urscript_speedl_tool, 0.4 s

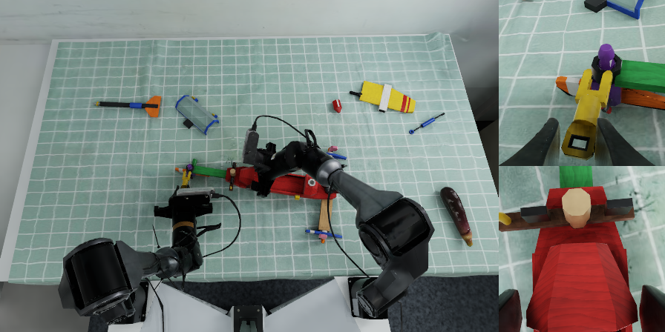R 12 860 300, -48 87 8, 18 1 98, 66. L -175 866 259, -16 50 85, 98 15 10, 19. Camera 928, 0 93 36, 100 0 0

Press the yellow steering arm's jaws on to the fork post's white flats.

speedl(in_tool([0.001, -0.001, 0.039, 0.01, 0.00, -0.04]), a=5) # right
rq_move(89) # right
speedl(in_tool([0.000, 0.000, 0.000, 0.00, 0.00, 0.00]), a=5) # left
rq_move(240) # left
